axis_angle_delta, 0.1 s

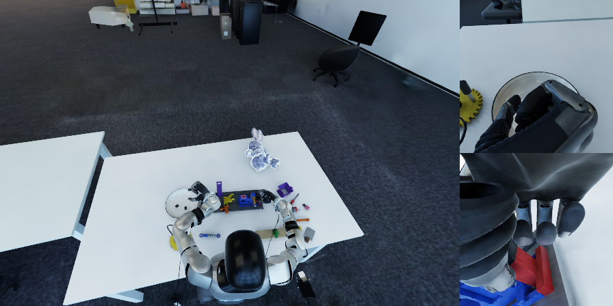R 381 -139 43, -5 87 -48, -100 -5 2, 18, tips 7 -81 133, 6 -112 132, 13 -77 86, 27 -80 86, 39 -82 70. L 378 225 117, -10 90 -41, 99 10 -2, 42, tips 6 66 136, 2 121 134, 10 78 85, 25 81 82, 38 84 71. Camera -129 50 1011, 66 -4 -75, -4 -100 2

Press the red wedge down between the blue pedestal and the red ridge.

right position: -0.1 0.0 -0.3; rotation: -0.47 0.84 -0.28 1.0; gripper: 3.7; thumb: 0.0 0.0 0.0; middle: 0.0 0.0 0.0; ring: 0.0 0.0 0.0
left position: 0.0 0.0 0.0; rotation: 0.21 0.98 0.05 0.1; gripper: 4.5; thumb: 0.0 0.1 0.0; index: 0.0 -0.1 0.0; middle: 0.0 0.0 0.0; little: 0.0 0.0 0.0
